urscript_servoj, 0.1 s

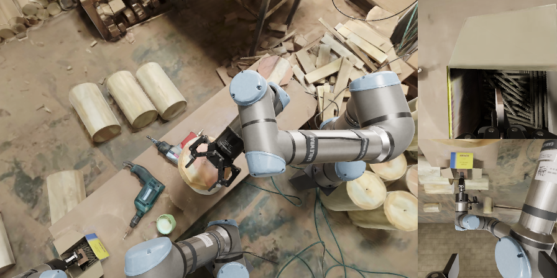R joints -34 -103 -58 -228 236 -17, 327 198 525, -6 92 -40, -100 -7 0, 87. L joints -30 -120 -84 -80 83 243, 445 760 105, -1 -26 -97, 4 96 -26, 6. Camera 247 224 1224, 20 -17 -96, -65 -76 0
servoj([-0.5918, -1.7953, -1.0131, -3.9718, 4.1146, -0.3043]) # right
rq_move(2) # right
servoj([-0.5177, -2.0909, -1.4694, -1.3886, 1.4442, 4.2370]) # left
rq_move(238) # left

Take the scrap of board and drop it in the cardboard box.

rq_move(0) # right
servoj([-0.5177, -2.0959, -1.4762, -1.3767, 1.4442, 4.2371]) # left
rq_move(254) # left
